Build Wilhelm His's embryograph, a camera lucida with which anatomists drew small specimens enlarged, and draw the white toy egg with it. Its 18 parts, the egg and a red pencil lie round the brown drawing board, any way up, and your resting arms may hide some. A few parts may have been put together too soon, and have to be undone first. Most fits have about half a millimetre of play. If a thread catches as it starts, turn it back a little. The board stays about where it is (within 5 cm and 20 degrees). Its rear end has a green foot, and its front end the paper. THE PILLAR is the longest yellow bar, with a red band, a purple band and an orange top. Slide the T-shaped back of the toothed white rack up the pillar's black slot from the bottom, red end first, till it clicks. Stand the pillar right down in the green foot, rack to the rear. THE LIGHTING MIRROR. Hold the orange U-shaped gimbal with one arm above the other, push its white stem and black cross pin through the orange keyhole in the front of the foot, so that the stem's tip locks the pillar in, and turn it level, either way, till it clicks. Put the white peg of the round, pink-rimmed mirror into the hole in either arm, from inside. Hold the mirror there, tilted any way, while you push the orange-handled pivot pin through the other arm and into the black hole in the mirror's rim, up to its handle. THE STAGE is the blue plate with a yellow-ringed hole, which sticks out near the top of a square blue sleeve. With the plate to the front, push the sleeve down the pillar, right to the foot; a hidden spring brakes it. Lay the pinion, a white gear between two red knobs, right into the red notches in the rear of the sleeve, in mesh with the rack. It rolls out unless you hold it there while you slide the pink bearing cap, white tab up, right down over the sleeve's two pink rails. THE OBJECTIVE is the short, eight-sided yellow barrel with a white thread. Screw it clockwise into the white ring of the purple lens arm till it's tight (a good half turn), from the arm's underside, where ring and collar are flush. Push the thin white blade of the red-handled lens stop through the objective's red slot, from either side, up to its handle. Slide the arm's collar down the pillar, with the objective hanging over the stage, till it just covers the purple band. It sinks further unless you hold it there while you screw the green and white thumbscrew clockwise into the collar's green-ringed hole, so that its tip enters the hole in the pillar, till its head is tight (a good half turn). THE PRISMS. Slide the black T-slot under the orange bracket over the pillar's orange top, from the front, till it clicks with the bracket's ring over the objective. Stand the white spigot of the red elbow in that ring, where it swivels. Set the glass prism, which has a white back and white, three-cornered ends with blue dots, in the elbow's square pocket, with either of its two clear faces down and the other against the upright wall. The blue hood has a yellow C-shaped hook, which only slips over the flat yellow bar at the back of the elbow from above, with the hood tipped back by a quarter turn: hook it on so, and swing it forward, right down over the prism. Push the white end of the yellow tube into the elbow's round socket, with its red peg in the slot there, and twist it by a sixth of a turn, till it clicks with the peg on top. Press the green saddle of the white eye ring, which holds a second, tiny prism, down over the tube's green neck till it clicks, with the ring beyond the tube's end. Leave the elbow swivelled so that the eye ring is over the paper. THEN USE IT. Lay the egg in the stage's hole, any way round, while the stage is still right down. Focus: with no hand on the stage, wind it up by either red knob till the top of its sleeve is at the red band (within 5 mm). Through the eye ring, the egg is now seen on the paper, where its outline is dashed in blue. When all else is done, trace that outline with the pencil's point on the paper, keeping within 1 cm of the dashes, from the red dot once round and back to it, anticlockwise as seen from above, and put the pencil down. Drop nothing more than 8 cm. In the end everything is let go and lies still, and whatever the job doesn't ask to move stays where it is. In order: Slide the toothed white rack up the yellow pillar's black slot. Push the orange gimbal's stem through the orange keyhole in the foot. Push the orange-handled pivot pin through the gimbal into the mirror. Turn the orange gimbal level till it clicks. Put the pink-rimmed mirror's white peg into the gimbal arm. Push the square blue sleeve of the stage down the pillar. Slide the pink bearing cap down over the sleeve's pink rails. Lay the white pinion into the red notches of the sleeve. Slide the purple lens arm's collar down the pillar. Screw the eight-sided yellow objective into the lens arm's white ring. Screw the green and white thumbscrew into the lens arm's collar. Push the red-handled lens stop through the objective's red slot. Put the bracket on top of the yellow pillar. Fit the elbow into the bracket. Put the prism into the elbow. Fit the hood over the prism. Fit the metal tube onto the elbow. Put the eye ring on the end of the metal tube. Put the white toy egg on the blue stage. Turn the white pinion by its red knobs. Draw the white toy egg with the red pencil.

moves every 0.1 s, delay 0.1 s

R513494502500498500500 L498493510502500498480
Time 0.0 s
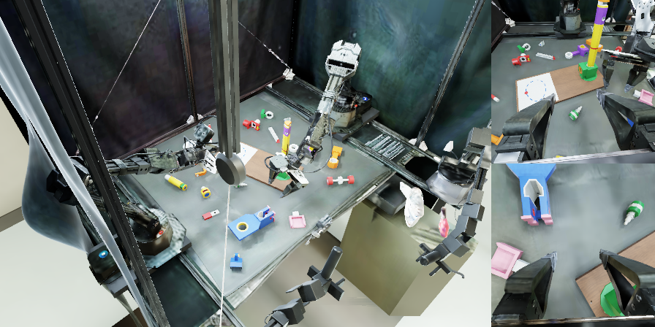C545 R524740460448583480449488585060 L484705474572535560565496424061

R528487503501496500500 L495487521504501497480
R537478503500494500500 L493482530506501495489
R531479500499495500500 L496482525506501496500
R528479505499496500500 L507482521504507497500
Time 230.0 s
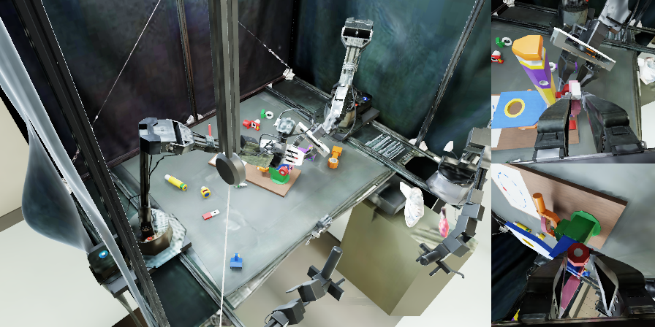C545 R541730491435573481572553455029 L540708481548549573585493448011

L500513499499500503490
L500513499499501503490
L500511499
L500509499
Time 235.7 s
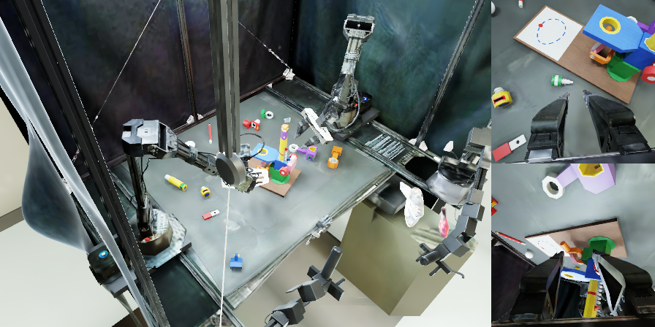C545 R549727509449586505542530415039 L497729466501568573599491507021

R510505500496511493500 L469506489498487502500
R509504501495512493500 L466506488498486502500
R509504500495510494500 L467506489498487502500
R509504500495511493500 L466507489498487502500
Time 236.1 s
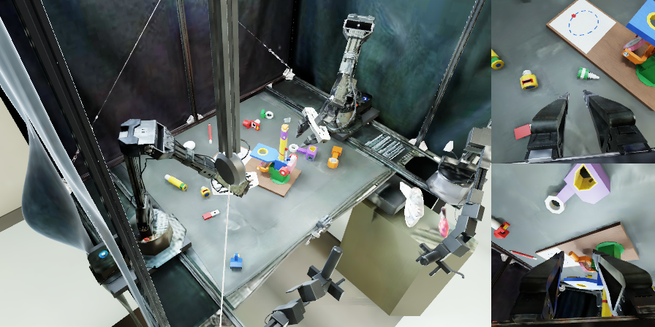C545 R551728513456589510529524408039 L485732462486570570597494525021

R510505500495512493500 L465508488498486502500
R509504500495511493500 L467508489498487502500
R509503501495512493500 L468512495498489503500
R509504503494514492500 L467517501499490503500
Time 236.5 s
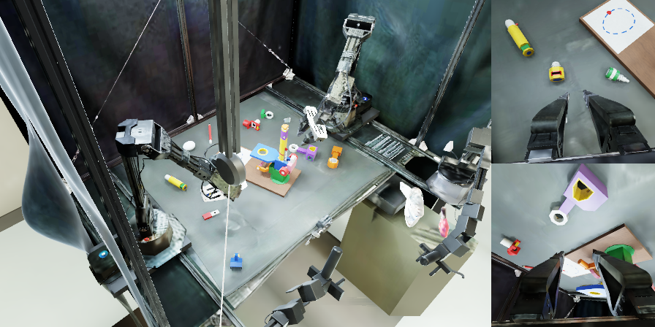C545 R552729516465593513515519403039 L473736458473571565591497541021

R508504499495511494500 L475514504500492502500
R507503500495512493500 L486508504500496502500
R508504503494514492500 L495503502
R506503505493517491500 L498501501
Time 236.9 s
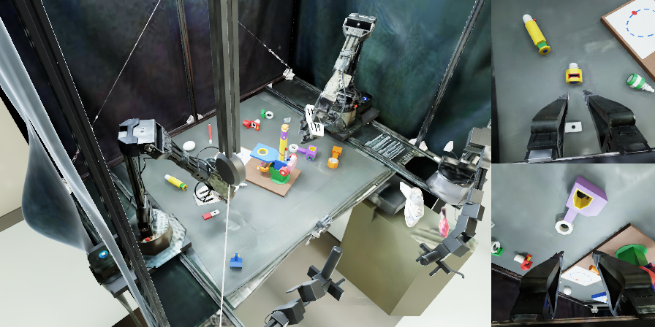C545 R554730520474596514499514401039 L466740459467571562588499548021

R506503505492518491500
R506503504492518490500
R506504504492518490500
R506504501491518491500
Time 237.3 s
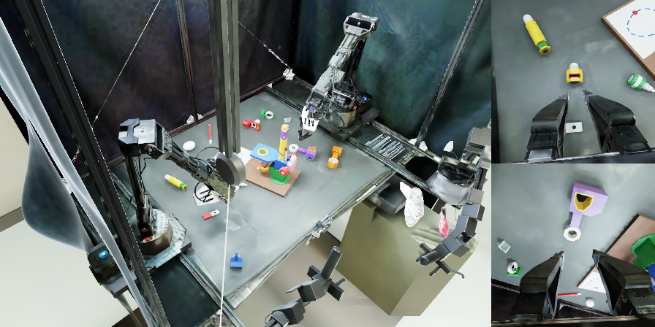C545 R554730524487599510477507403039 L466740459467571562588500548021

R505505498490518492500
R506510496493512494500
R507514495495506496500
R508516494497502497500
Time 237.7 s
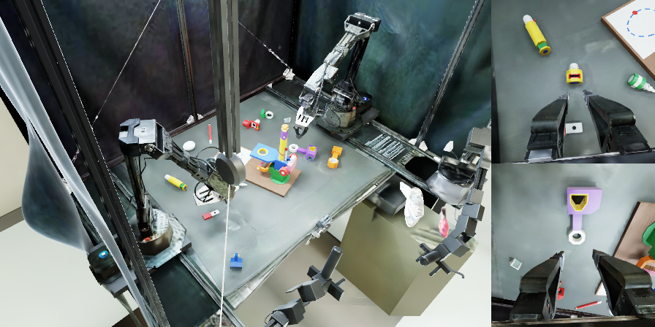C545 R554731526495600504458501409039 L466740459466571562588500548021

R508515494498501497500
R508514494499500497500
R507514494
R508514495499500497500
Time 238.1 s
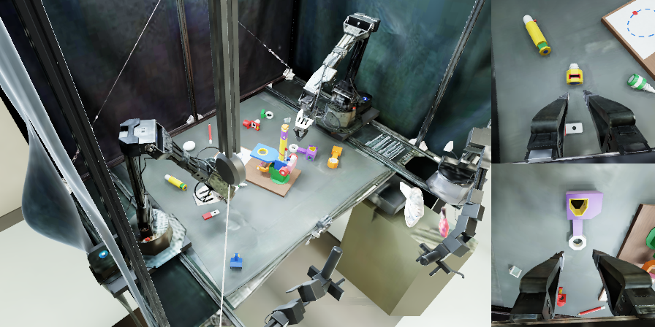C545 R555735526497600502456500410039 L466740459466571562588500548021

R507513495499501497500
R506509494
R506507494
R506506494
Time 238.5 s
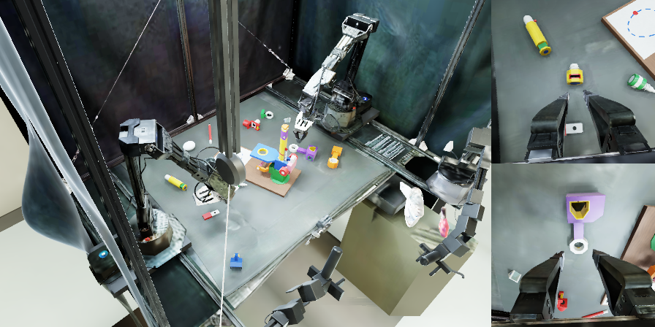C545 R555737526498600502455501411039 L466740459466571562588500548021

R506505494
R506505494
R506505494
R505504495
R504502496
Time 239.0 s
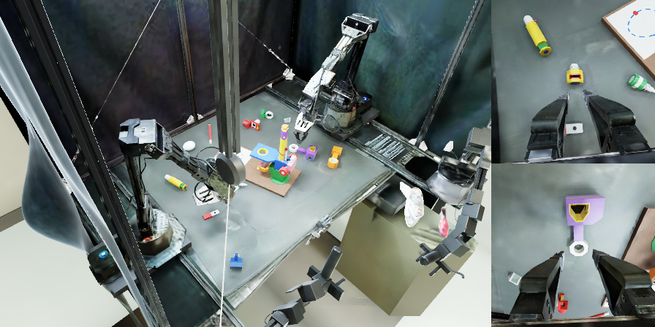C545 R556738526499600501455501411039 L466740459466571562588500548021

R502501497
hold
hold
hold
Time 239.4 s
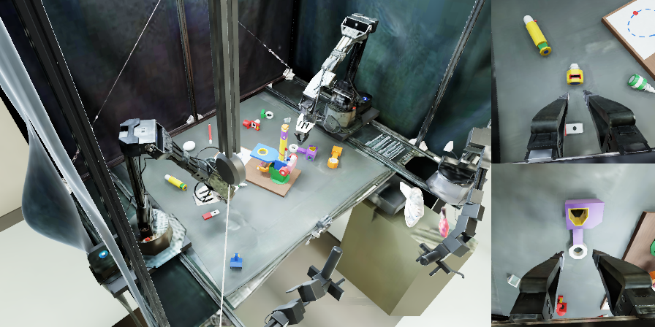C545 R557739525500600501455501411039 L466740459466571562588500548021

hold
R499508497500499501500 L501500501500500499528
R497517495499499502500 L501500501499500499528
R498518497 L497507507499500499516
R499514501 L495513512500501499500
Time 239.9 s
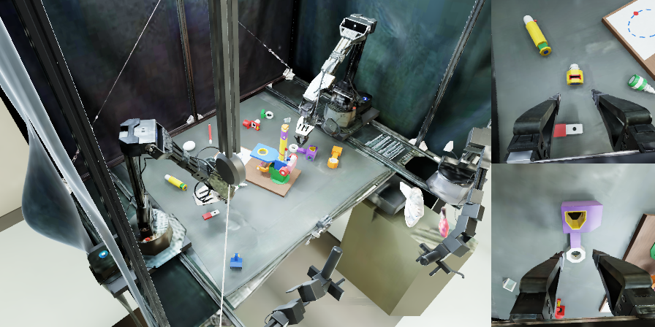C545 R556742524498600500456500410039 L466740459466571562588500548047

R500508502 L495512511
R500508502 L495510508
R499509502 L495509507
R499507502 L496507505
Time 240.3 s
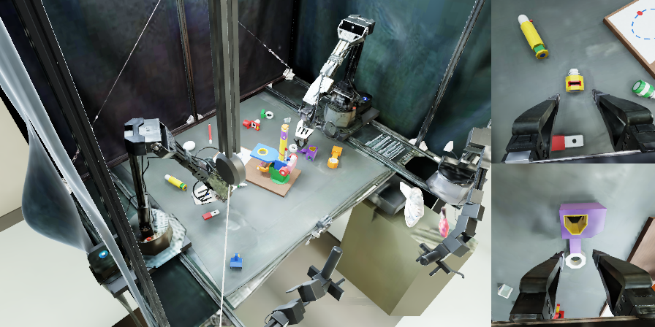C545 R556746524498600500456499410039 L464744463467571562588499548048

R499506502 L497506505
R499507502 L497506505
R499507502 L497507505
R499505502 L497506503
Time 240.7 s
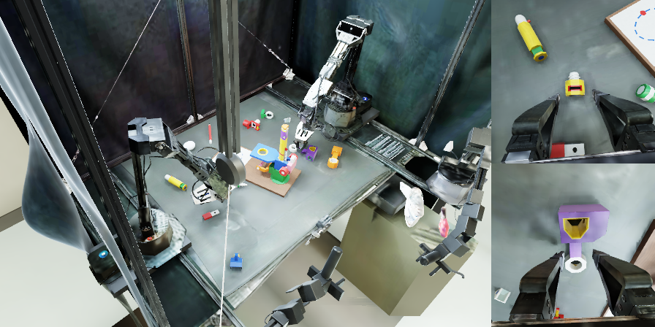C545 R556748524498600500456499410039 L463746465467571562588499548048

R500505502501500499500 L497505503
R500506503 L497506503500501501500
R500507503 L496507504
R500504502 L497505503
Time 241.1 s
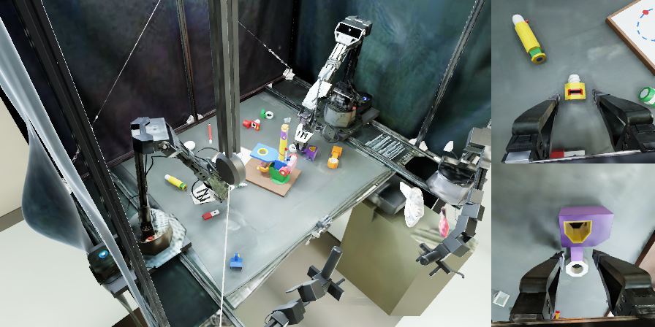C545 R557750524499600501456500410039 L463748467467571563588499547048

R499502502 L498502501
R500501502
R500501502
R500501503
R499500502
R499500502
hold
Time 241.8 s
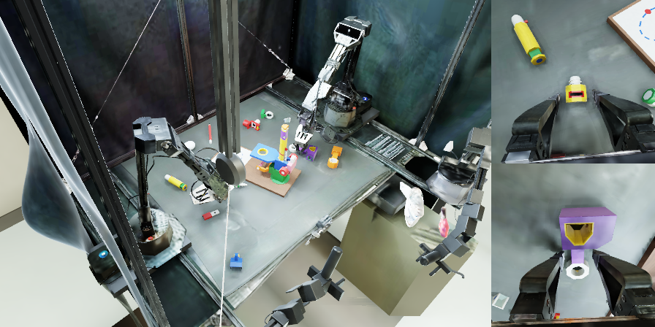C545 R557751524499600501456500410039 L462748467467571563588499547048

hold
R500500501501500500461 L500501500500500500460
R500500500501500500461 L500500500500500500460
R500500500500500500476 L501500500500500500466
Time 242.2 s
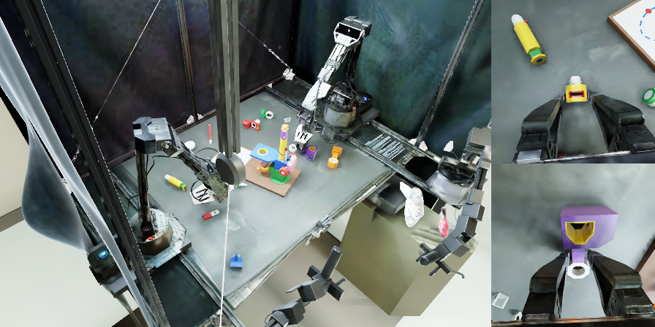C545 R556751525499600501456501410021 L462749467467571562588499547032

R500500500500500500484 L500500500500500500472
R500500500500500500484 L500500500500500500471
R500499499500500500484 L500500500500500501472
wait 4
R502486502501500499490 L500487500
R503472503502500498490 L500474499
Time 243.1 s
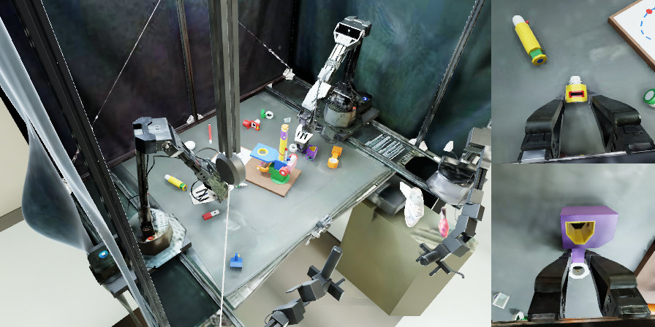C545 R557751525500600502456502410017 L461748467466571562588501547029

R493455494496501502490 L512462504504505497490
R483446485490502505490 L523457509507510495490
R475441478485502508490 L534458511510515493490
R471441475483502509490 L539459513512518492490
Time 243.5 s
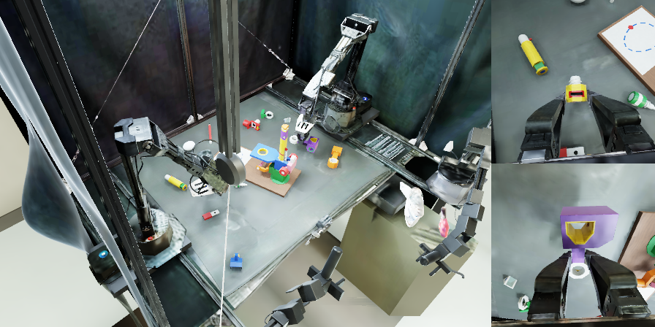C545 R555736523498600497455497411017 L464737468471568567591498542029

R472440475482501510490 L541460512513518493490
R473438477481501511490 L542459510513518493490
R476436479481500511490 L542458508514518492490
R477435479482499511490 L542457506514519491490
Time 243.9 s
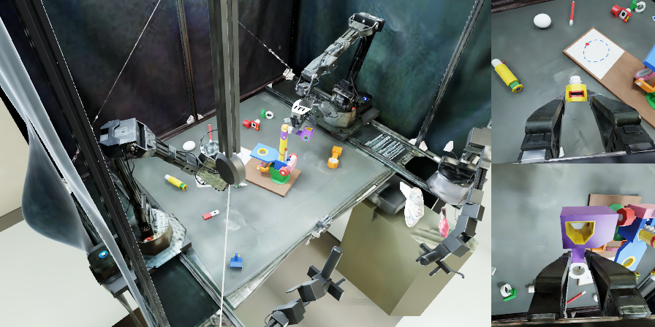C545 R546717516487597477457474414017 L475725472490560580597487522029

R479435477482498511490 L541455503514518491490
R479435476482497511490 L541454500514518491490
R478436471482495510490 L541453497514518491490
R478438468483494509490 L540452494514517490490
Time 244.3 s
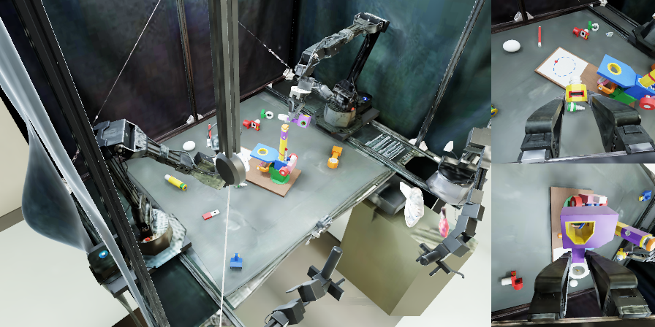C545 R540697508477588458464453419017 L487712473512546588598478499029

R476444462483493508490 L539450491514517490490
R474449457483492507490 L538448489515517490490
R475459458485492505490 L533452488513515491490
R476466461487493504490 L528457488511513492490
